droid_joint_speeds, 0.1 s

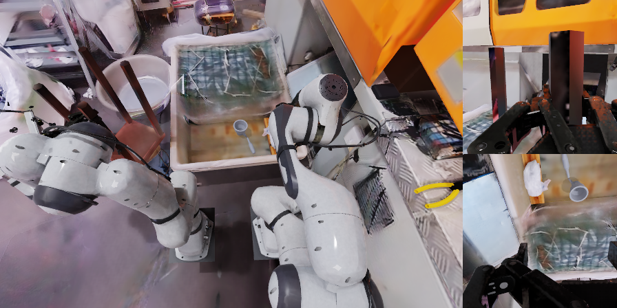R joints -6 -64 -4 -161 -1 126 -11, 346 -238 698, 48 0 -88, 0 100 -1, 88. L joints 85 19 -10 -113 -67 53 -51, 326 498 722, 53 -82 20, -85 -53 5, 33. Camera -193 18 1400, 45 -2 -89, -3 -100 0

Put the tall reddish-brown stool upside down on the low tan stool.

[0.00, 0.00, 0.00, 0.00, 0.00, 0.00, 0.00, 0.00, 0.02, 0.02, 0.01, -0.02, 0.05, -0.04, 0.09, 1.00]
